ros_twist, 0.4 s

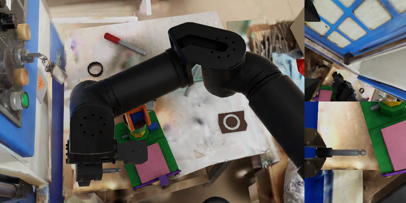R 428 29 72, 21 15 -97, -76 65 -6, 20. L 265 234 528, 54 -9 -84, -16 -99 0, 108. Camera 169 35 1039, 26 -26 -93, -71 -71 0

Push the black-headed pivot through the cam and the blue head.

right_twist: {linear: {x: 0.049, y: -0.109, z: 0.183}, angular: {x: -0.32, y: -0.38, z: 0.47}}
right_gripper: {position: 0.000}
left_twist: {linear: {x: 0.000, y: 0.000, z: 0.000}, angular: {x: 0.00, y: 0.00, z: 0.00}}
left_gripper: {position: 0.108}
